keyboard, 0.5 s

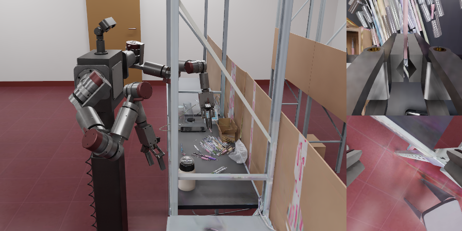R -66 719 1319, 30 95 -5, 55 -21 -81, 82. L 208 753 1879, 12 97 -20, -99 10 -8, 4. Camera 855, 0 34 94, 100 0 0

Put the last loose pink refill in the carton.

L> d86 r49 w82 k1 e2 l6 x4
